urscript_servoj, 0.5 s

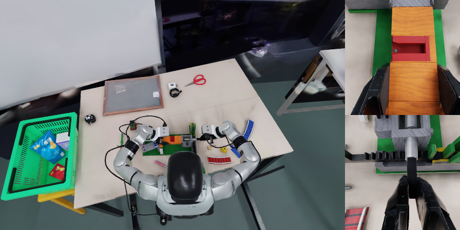R joints -57 -60 59 15 38 10 66, 297 -108 76, -2 68 -73, 100 0 -3, 10. L joints -50 57 -47 5 -29 21 -65, 294 76 73, 1 -70 -71, -100 -1 0, 44. Camera -153 31 1095, 51 2 -86, -1 -100 -2
servoj([-0.9884, -1.0407, 1.0213, 0.2674, 0.6647, 0.1686, 1.1538]) # right
rq_move(225) # right
servoj([-0.8688, 1.0000, -0.8168, 0.0925, -0.5038, 0.3751, -1.1353]) # left
rq_move(118) # left

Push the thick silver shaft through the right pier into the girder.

servoj([-0.9730, -0.9727, 1.0080, 0.4262, 0.6576, 0.0124, 1.2437]) # right
rq_move(255) # right
servoj([-0.8688, 1.0000, -0.8167, 0.0925, -0.5038, 0.3750, -1.1344]) # left
rq_move(255) # left
